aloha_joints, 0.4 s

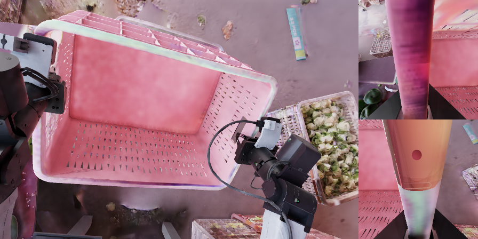R joints -17 94 95 -58 -17 -10, 409 -261 264, 59 14 -79, 4 -99 -14, 15. L joints 2 102 127 -66 -5 7, 453 229 387, 75 12 -65, 4 -99 -14, 15. Camera 302 32 850, 21 -17 -96, 13 -97 20
[0.043, 1.779, 2.222, -1.156, -0.085, 0.114, 0.16, -0.295, 1.640, 1.666, -1.008, -0.303, -0.183, 0.15]

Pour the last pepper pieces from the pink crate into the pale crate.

[0.031, 1.739, 2.051, -1.273, -0.029, 0.109, 0.00, -0.374, 1.551, 1.589, -1.265, -0.235, -0.279, 0.00]
